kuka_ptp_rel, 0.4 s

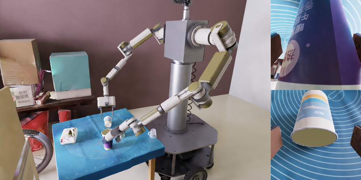R joints -38 71 -38 -43 -44 81, 558 -189 63, 12 70 -70, 99 -17 0, 84. L joints 42 73 -37 43 -27 88, 614 146 75, 34 -61 -72, 87 50 -1, 84. Camera 787 1149 783, -32 -88 -34, -94 34 0

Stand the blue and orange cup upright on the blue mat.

R: PTP_REL {A1 -1.45, A2 9.73, A3 16.63, A4 4.84, A5 -4.39, A6 -7.54}
L: PTP_REL {A1 -2.21, A2 -13.66, A3 -18.95, A4 10.25, A5 1.94, A6 -12.30}
L: GRIP(84.0)
